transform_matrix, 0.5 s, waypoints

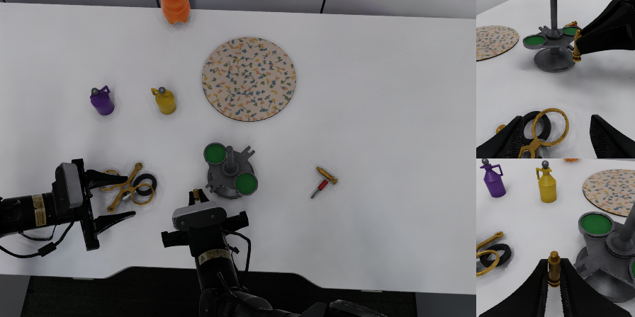R 284 52 84, 84 29 -46, 30 -95 -5, 9. L 284 188 68, 29 -86 -42, -95 -31 -2, 60. Camera 104 -28 872, 31 1 -95, 4 -100 0
right matrix: 0.453 0.298 0.840 0.284 0.095 -0.953 0.287 0.052 0.887 -0.050 -0.460 0.084; gripper: 0.009
left matrix: 0.117 -0.950 0.289 0.284 -0.403 -0.312 -0.860 0.188 0.908 -0.016 -0.419 0.068; gripper: 0.060

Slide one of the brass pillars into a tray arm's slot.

right matrix: 0.423 0.288 0.859 0.288 0.129 -0.958 0.258 0.043 0.897 0.002 -0.442 0.080; gripper: 0.000
left matrix: 0.117 -0.950 0.290 0.285 -0.403 -0.313 -0.860 0.188 0.908 -0.017 -0.419 0.068
